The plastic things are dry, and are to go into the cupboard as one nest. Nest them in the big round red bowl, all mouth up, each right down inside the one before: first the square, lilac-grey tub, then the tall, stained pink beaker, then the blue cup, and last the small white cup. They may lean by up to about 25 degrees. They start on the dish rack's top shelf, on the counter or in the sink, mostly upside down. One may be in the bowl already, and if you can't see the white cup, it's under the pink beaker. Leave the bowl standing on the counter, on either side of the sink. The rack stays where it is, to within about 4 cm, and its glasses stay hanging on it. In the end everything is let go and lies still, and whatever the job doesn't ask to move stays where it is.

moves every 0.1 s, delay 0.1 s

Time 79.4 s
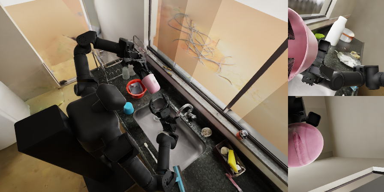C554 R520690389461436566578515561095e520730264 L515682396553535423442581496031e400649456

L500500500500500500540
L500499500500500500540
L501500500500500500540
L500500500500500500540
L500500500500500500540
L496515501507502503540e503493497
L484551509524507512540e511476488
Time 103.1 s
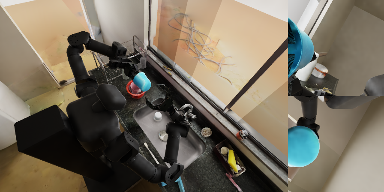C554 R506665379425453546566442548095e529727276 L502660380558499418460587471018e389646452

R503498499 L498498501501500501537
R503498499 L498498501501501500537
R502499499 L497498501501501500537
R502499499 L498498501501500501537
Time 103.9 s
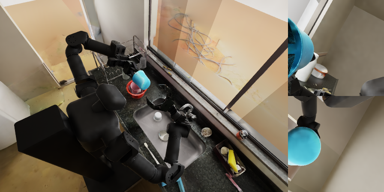C554 R507664378425453546566442548095e529726275 L501658381557500418460587471018e387646451

L499501500500500501537
L500501501500500501537
L500502500501501500537
L500502500501501500537
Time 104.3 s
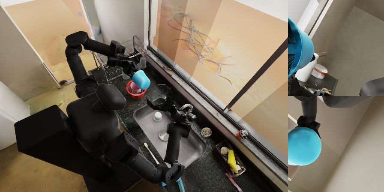C554 R508664378425453546566442548095e529726275 L501658381557500418459587471018e387646451

L500500500500500500537
L500500500500500500537
L500500500500500500537
L500500500500500500537
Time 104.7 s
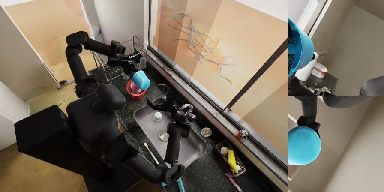C554 R508664378425453546566442548095e529726275 L501658381557500418459587472018e387645451

L500511500505501502537e502496498
L501539503517503506537e509485493
L500573513533506511537e519472486
L495598534545508517537e528463479
L487605562553508522537e534459473
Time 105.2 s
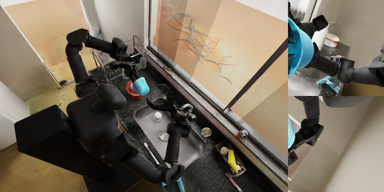C554 R508664378425453546566442548095e529726275 L499681385549536420448585506018e393638447

L478595589556508525537e538460467
L472569606555508525537e539466465
L472539608550506523536e536473467
L478513589539504518536e528481472
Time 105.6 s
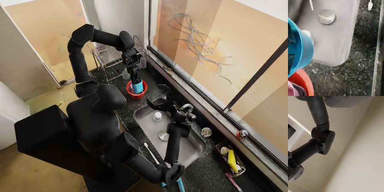C554 R508664378425453546566442548095e529726275 L488716423516595472430531565018e407623435

L487500556524502511536e518489482
L496498522509501504536e507496492
L499500505502500501536
L500501501501500500536
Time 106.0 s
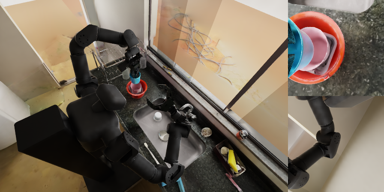C554 R508664378425453546566442548095e529726275 L483717442502600501430501571018e414619428

L500500500500500500536
L500500499500500500536
L501500500500500499536
L501500500500500499536
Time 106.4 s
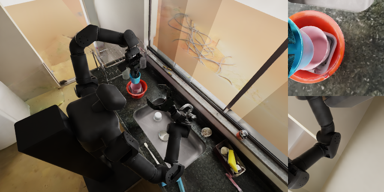C554 R508664378425453546566442548095e529726275 L483717442502600502430500571018e414618428

L501500499499500500536
L500500499500500500536
L500500501500500500536
L500500500500500500536
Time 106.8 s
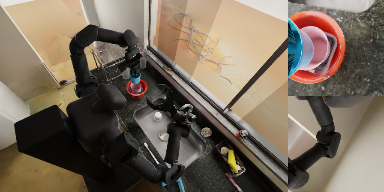C554 R508664378425453546566442548095e529726275 L483717442502600501430500571018e414618428

L501506500500500500536
L500512499500500500536
L499515497499500500536
L500515497499500500536
